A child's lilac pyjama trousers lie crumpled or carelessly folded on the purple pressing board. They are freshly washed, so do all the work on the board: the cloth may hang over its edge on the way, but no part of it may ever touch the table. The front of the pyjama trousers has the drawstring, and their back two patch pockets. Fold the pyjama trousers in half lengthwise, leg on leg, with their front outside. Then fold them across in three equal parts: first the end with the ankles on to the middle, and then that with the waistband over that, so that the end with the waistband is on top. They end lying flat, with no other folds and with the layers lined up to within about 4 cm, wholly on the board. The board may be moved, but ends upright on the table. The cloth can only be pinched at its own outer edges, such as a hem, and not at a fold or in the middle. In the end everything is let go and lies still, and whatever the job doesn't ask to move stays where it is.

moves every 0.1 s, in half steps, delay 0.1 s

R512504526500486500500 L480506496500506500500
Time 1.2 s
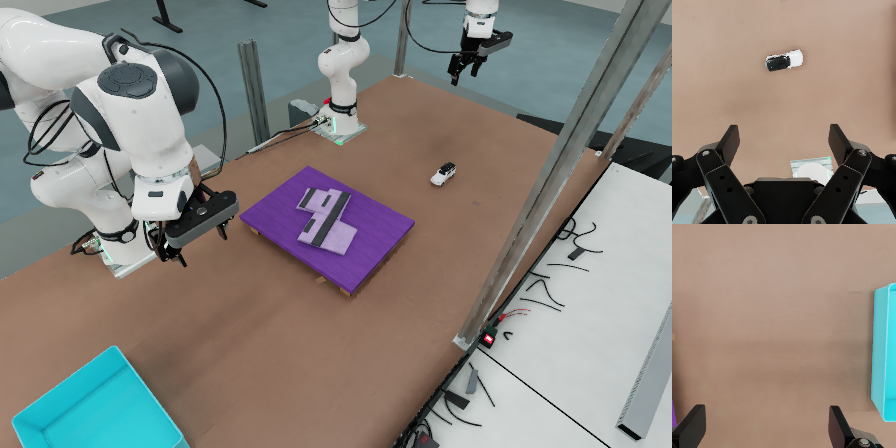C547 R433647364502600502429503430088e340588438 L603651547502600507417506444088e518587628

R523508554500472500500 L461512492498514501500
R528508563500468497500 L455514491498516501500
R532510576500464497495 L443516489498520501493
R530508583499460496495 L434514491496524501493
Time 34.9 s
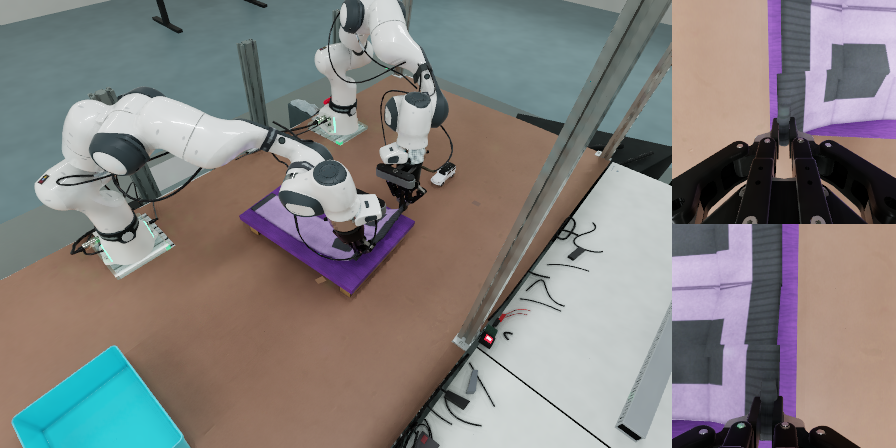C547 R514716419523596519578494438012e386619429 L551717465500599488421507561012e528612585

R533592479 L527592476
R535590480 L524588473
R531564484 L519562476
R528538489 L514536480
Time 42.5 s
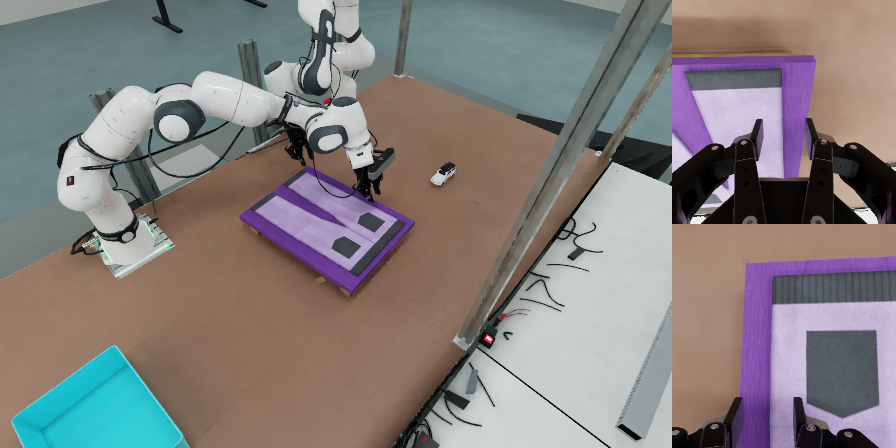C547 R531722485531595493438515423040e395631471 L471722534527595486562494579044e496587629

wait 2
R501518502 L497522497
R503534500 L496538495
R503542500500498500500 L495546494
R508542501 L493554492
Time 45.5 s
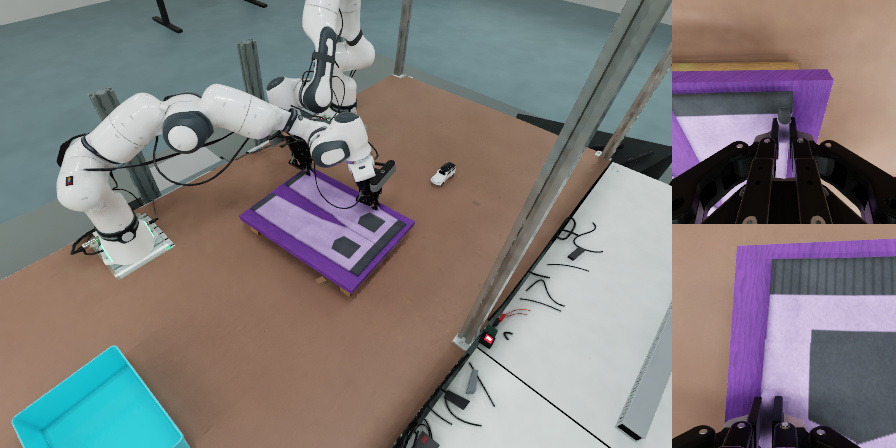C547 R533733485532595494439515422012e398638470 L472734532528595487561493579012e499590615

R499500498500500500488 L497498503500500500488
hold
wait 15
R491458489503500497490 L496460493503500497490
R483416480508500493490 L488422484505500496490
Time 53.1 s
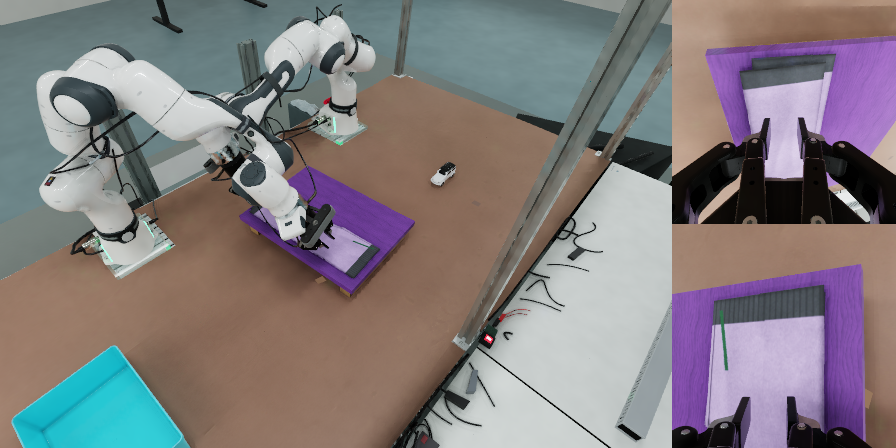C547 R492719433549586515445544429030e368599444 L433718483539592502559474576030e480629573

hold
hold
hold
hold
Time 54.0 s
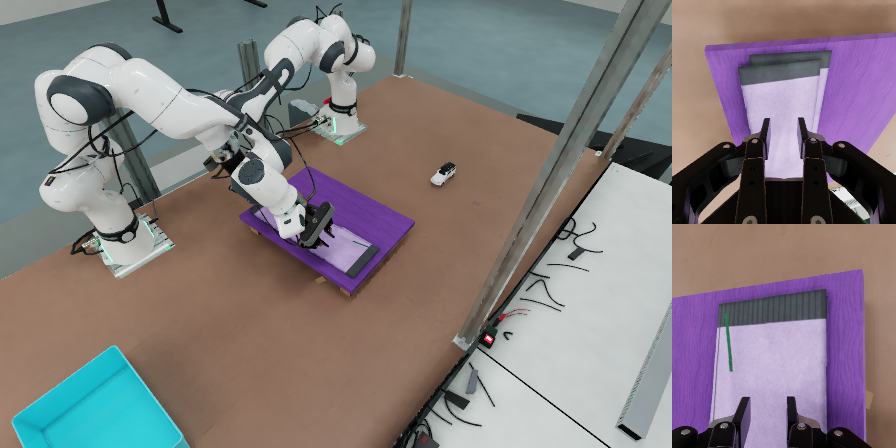C547 R492716433550585515445544429030e366598444 L433715483540592501559473576030e481628574

R475486495 L531462553501500510500
R480502496 L548474570502498514500
R486508496 L557480577500498516500
R488510495 L553486576500498516500
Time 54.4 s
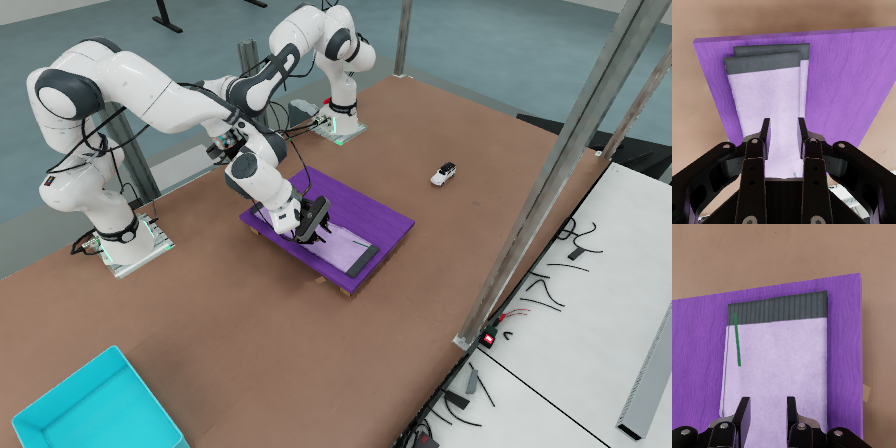C547 R490712433550585516446545429030e362596445 L438707488537593501560475576030e486619579

R477506510494490508500 L556482582499498514500
R466502527487480509500 L554480586500500516500
R465496536487476509500 L546480577499500514500
R459492547484472509500 L550478578499500514500
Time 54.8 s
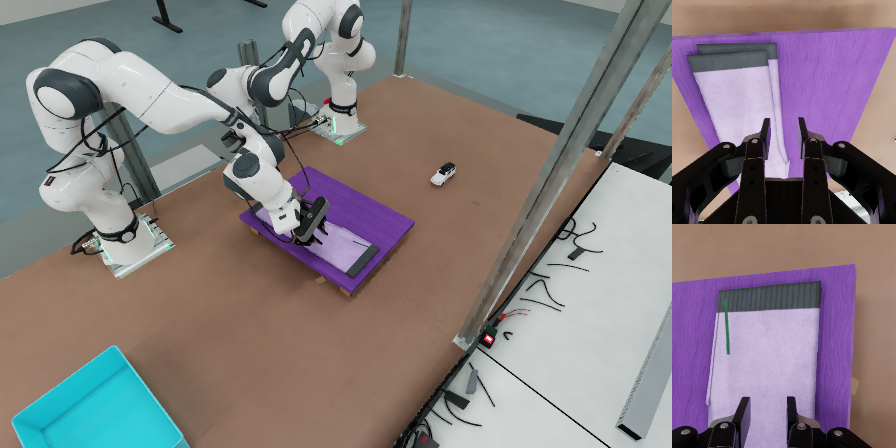C547 R487714433546588515449540424030e362595445 L447704497532595502561478576030e495606588

R454488551484470509500 L550476578499500514500
R457490545487472509500 L543478571499500514500
R454490545487470509500 L548474573496498514500
R454490545485468510500 L549472571495498515500
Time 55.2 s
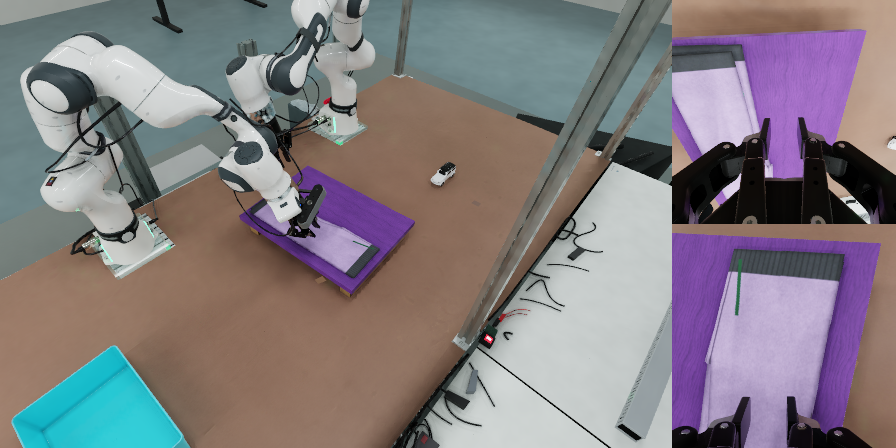C547 R481714440538591515460531414030e358593447 L455701506528596503562480576030e499597600

R461492540487470509500 L544474565495498515500
R460490543487468509505 L551470567493498514500
R459492547487466509505 L552470569493498514500
R463492543488468508500 L546472561495500512500
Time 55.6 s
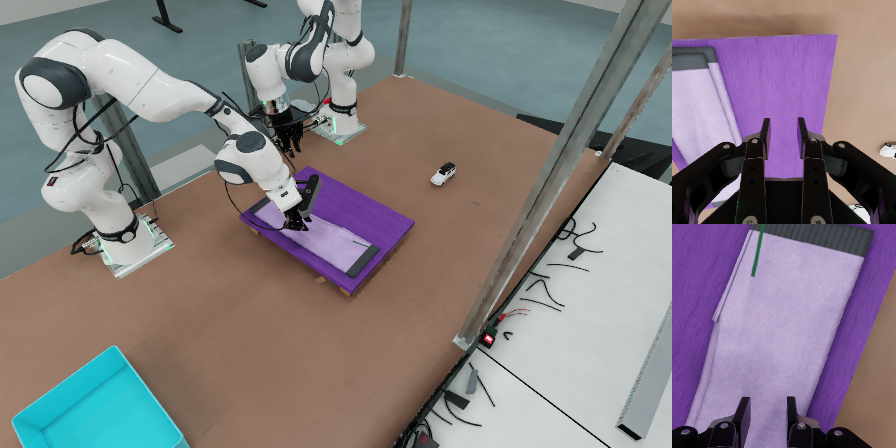C547 R474714446530594514472523407032e354592448 L463697516522597504563483576030e499590615

R460490546490466506500 L548470561492500512500
R459490547490462506500 L551468561492498512500
R462490544490464506500 L547470554492498512500
R461490547491462508500 L552466556491498514500
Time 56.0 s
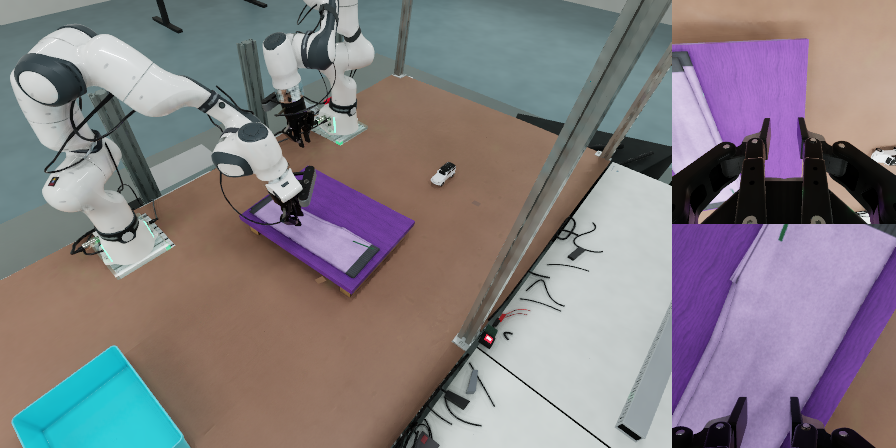C547 R468714451523596513486516402035e351590450 L471694526517598504564485576030e496587631

R460490551491458508500 L550466557491498514500
R466490549492462507500 L545470551491498514500
R464490550494460508500 L546468555491498514500
R461490553494458508500 L543468561492498515500
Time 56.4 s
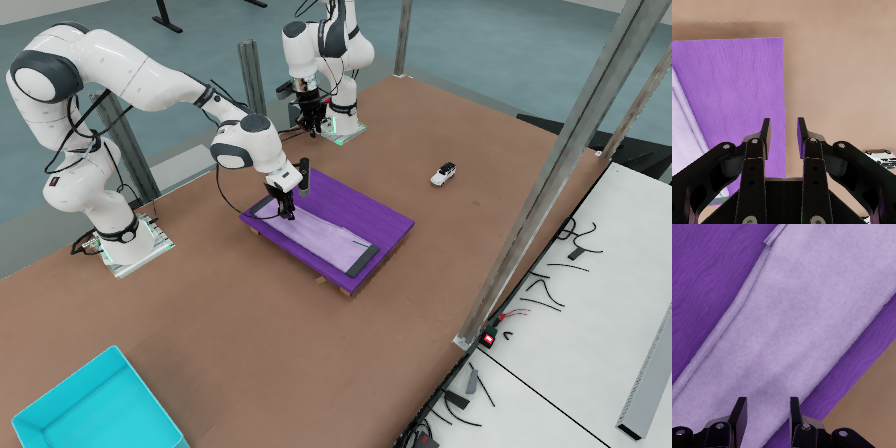C547 R462714457515598512503512401035e349589451 L481690534513599504564489576030e493587645

R466490549495462507500 L534470558493500514500
R464490550495460507500 L537466563493500514500
R463490551497458508505 L538464565495500515500
R466490549497462508500 L531468560495500515500
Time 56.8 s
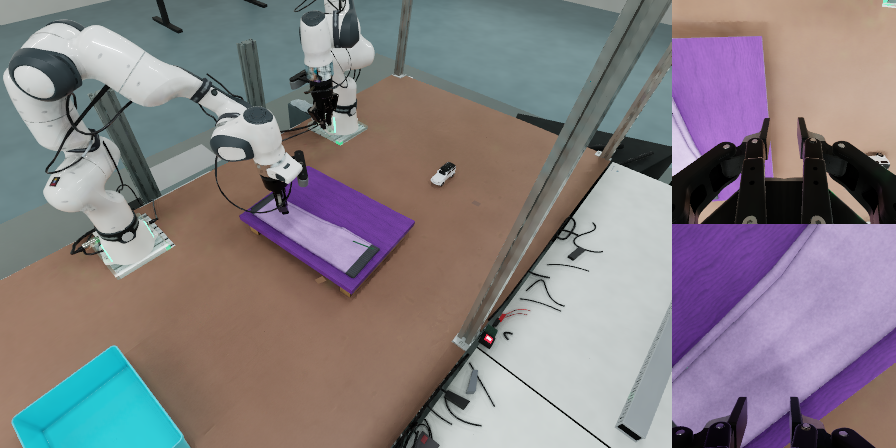C547 R456713463507599511520510402035e347589452 L490686542509600502564493576030e492588657

R461490556497456508505 L529468557495500515500
R456490559498452510500 L525472553493500514500
R452488566499446511500 L512478538495500512500
R449488569501444513500 L497484524495500510500
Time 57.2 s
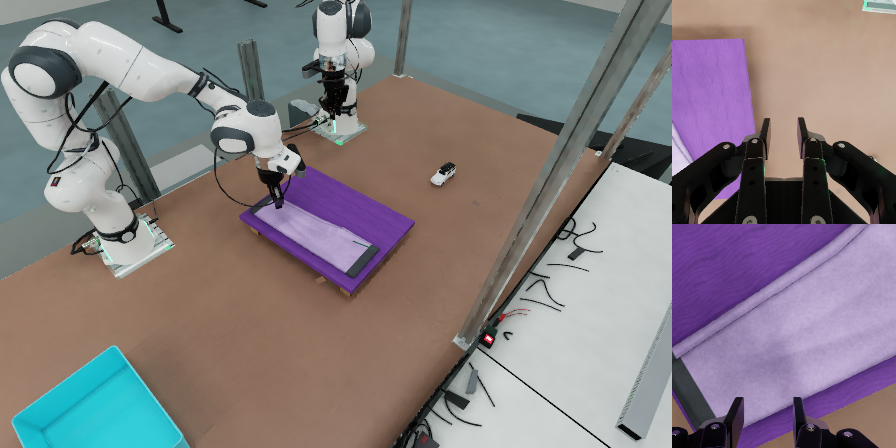C547 R448713470498599510539510408039e346588453 L497682550504600502564496576030e492591667

R447496573502444511500 L485490510495500507500
R450502570504446507500 L479492503497500505500
R461506558504456505500 L479494500498500507500
R466512549504464499500 L480492499498498507500
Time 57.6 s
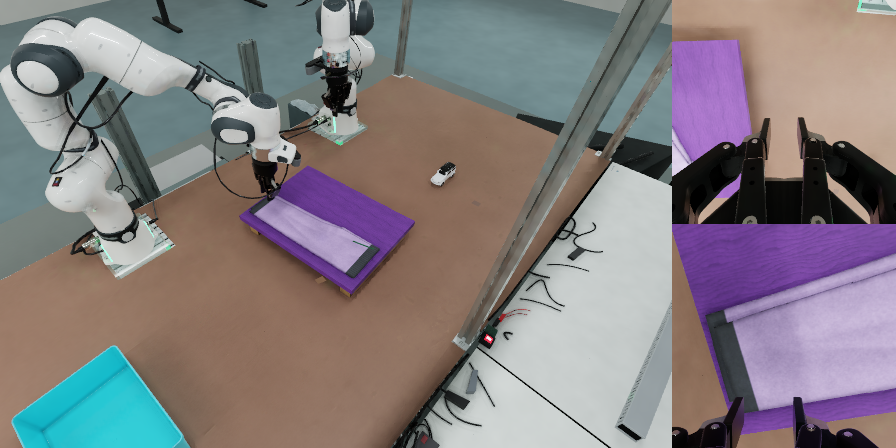C547 R439714479489599509560514421039e344588455 L498682553503600501564497576030e491592670

R470514542504472499500 L485492498497498505500
R473512539505476496500 L490492498
R479510537505480493500 L496494498
R485508534506482492500 L499496498
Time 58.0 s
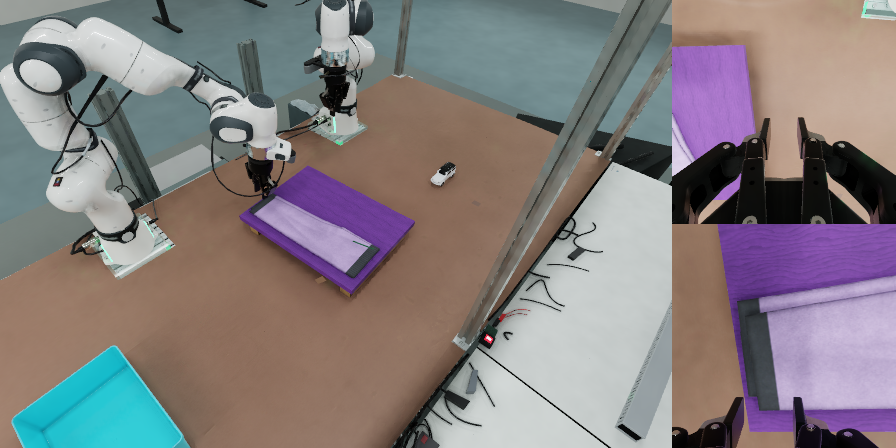C547 R434717484485599508569516429039e344588456 L496681553501600501564499577030e492593671

R491506532506484492500
R492504531506486492500
R495502531508488493500
R495502531508488493500
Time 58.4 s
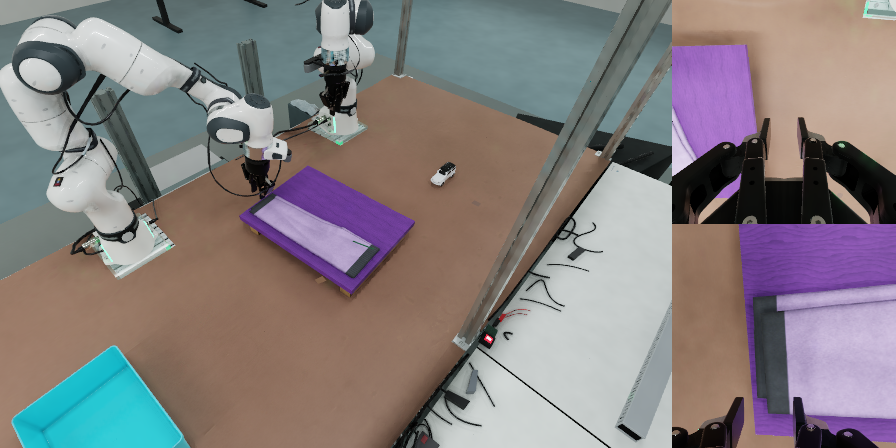C547 R431719486485599507573515433039e343588457 L496680552500600500564500577030e492593671

R496500532508488493500
R499498530508490493500
R502496527508494493500
R505494524508494493500
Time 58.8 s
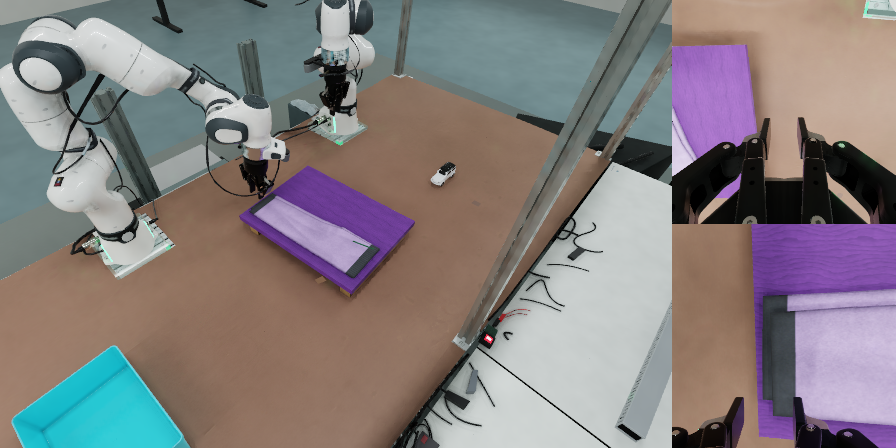C547 R429720487485599507575516436039e342588457 L496680552500600500564500577030e492593671

R507492523508496493500
R507492523506496495500
R507492523506496495500
R506494522506496495500
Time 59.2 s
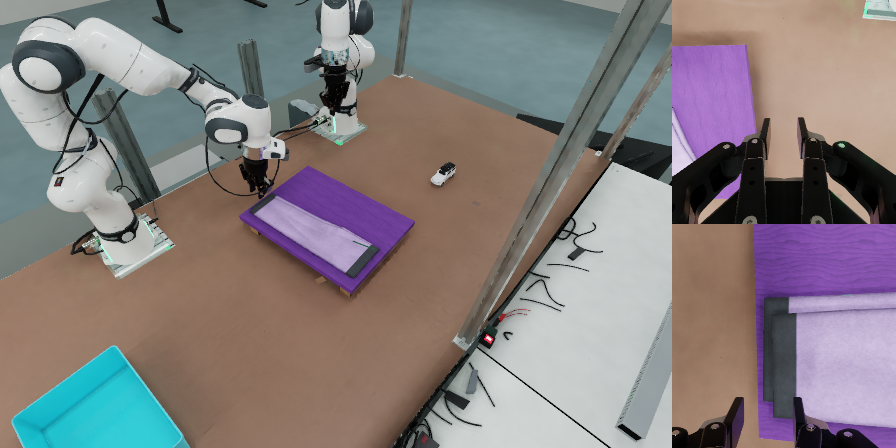C547 R430720487486599507576515437039e342588457 L496681553500600500564500577030e492593671

R503496516505498496500
R501498507
hold
hold
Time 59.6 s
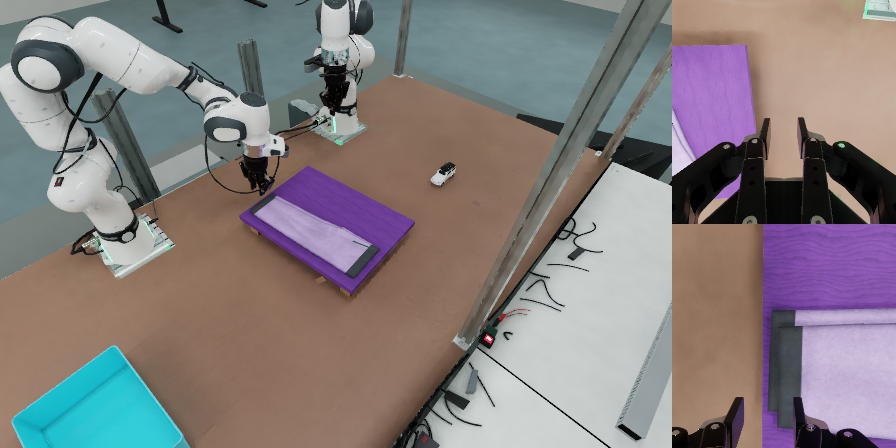C547 R430719490488599509577515438039e341587457 L496681553500600500564500577030e492593671

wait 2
R499520487
R498536480500498500500
R498548473
R500542476
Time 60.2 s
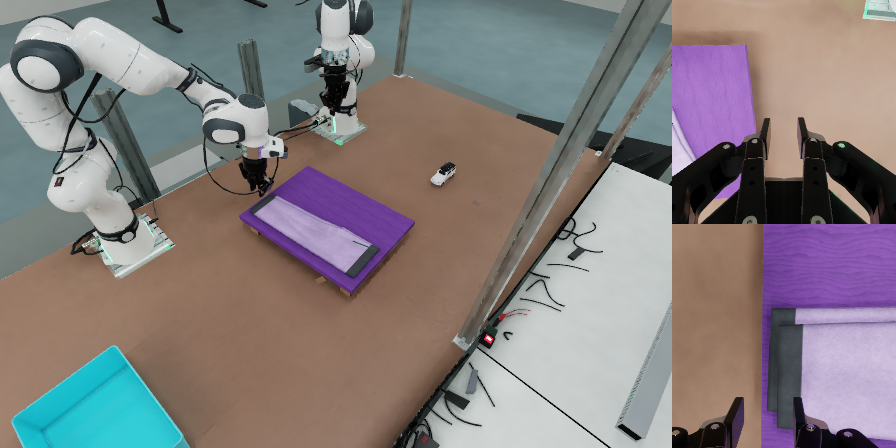C547 R429721489489599509577514438039e341587457 L496681553500600500564500577030e492593671

R504542483
R508540491
R507540496
R507540496
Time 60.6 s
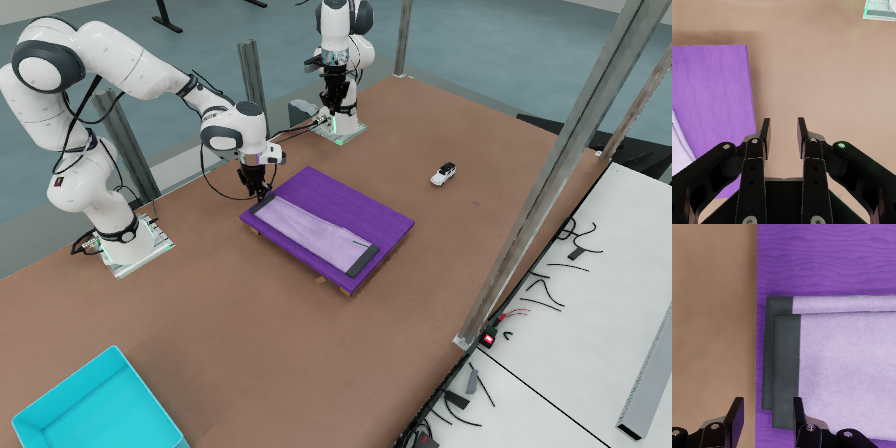C547 R428725487489599509578514439039e342588457 L496681553500600500564500577030e492593671

R509534498
R509534498
R509532498
R507534499
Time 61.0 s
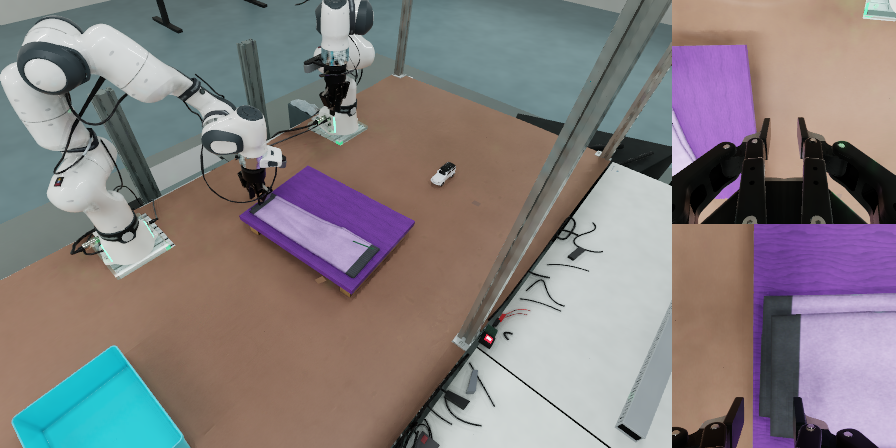C547 R428728487489599509577514438039e345588457 L496681553500600500564500577030e492593671

R506530498
R507526499498498504482
R509520498498498504482
R509518498500498503483
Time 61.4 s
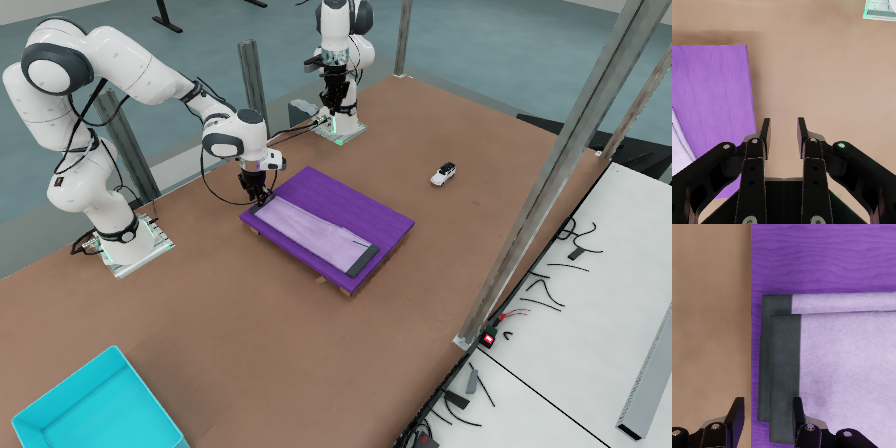C547 R428730487489599510577515438031e346589457 L496681552500600500564500577030e492593671

R511516498
R511514498
R511514498
R511510498
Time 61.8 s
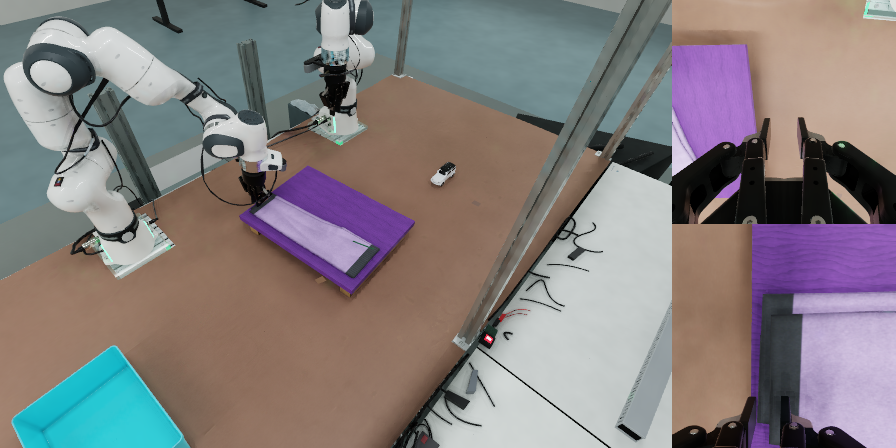C547 R428731487488599510578515439021e347589457 L496681552500600500564500577030e492593671

R511506498
R509502498
R505498496
R500496497497500500479
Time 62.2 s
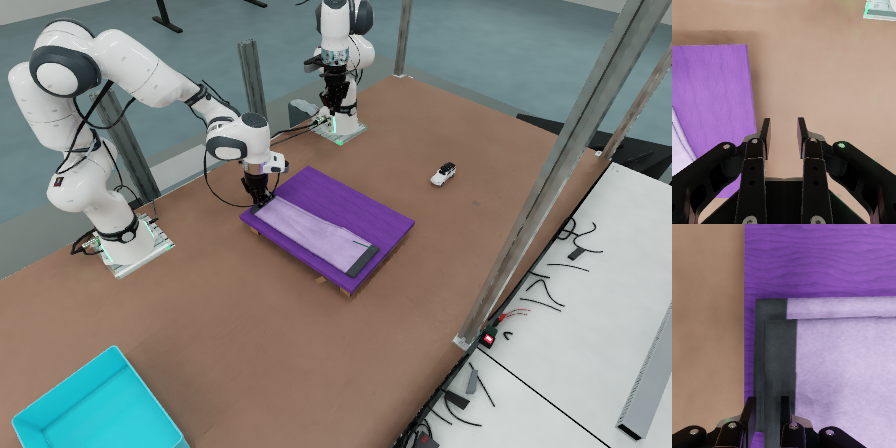C547 R429733487488599510577516439021e349590457 L496681552500600500564500577030e492593671

R497496497497500500479
R496496498498500501479
R494498500498502501488
R494498500498502501488
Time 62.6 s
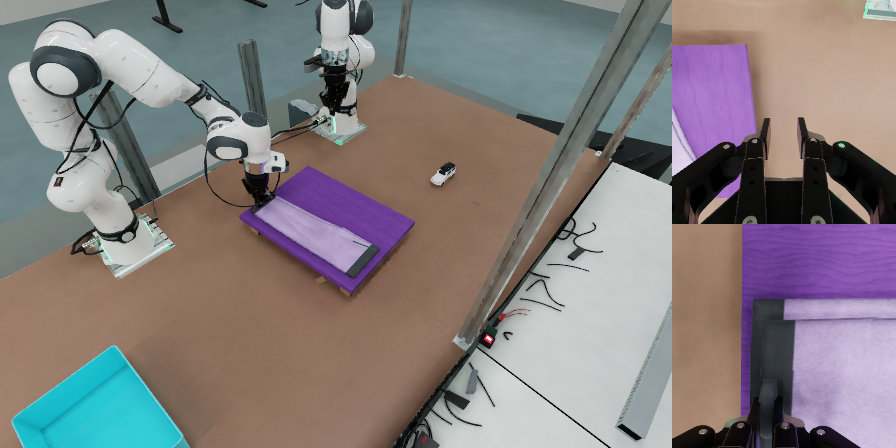C547 R430732487488599509578515439012e350590457 L496681552500600500564500577030e492593671

R494498500498502501488
R494496500
R496496501
R497496500
R498496501
